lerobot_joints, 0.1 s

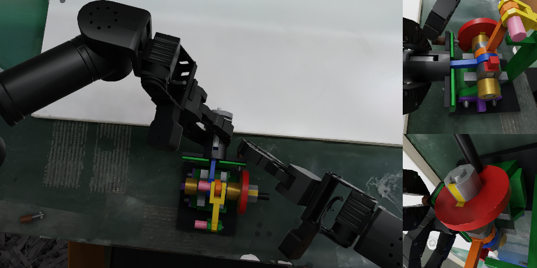R joints -60 -80 106 -139 57 12 15, 337 -74 71, 51 66 -56, 1 64 77, 16. L joints -77 32 -91 -81 -5 -49 -59, 351 -7 66, -27 -48 -84, 2 86 -50, 50. Camera 203 9 893, 18 2 -98, 9 -100 0
{"right_j1.pos": -60.2, "right_j2.pos": -80.2, "right_j3.pos": 106.4, "right_j4.pos": -138.7, "right_j5.pos": 57.4, "right_j6.pos": 11.6, "right_j7.pos": 15.4, "right_grip.pos": 15, "left_j1.pos": -77.4, "left_j2.pos": 32.0, "left_j3.pos": -91.2, "left_j4.pos": -80.5, "left_j5.pos": -4.9, "left_j6.pos": -49.1, "left_j7.pos": -59.4, "left_grip.pos": 46}

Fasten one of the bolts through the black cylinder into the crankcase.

{"right_j1.pos": -62.3, "right_j2.pos": -78.6, "right_j3.pos": 105.3, "right_j4.pos": -142.4, "right_j5.pos": 58.5, "right_j6.pos": 12.0, "right_j7.pos": 28.2, "right_grip.pos": 0, "left_j1.pos": -77.3, "left_j2.pos": 32.0, "left_j3.pos": -91.2, "left_j4.pos": -80.5, "left_j5.pos": -5.0, "left_j6.pos": -49.1, "left_j7.pos": -59.4, "left_grip.pos": 8}
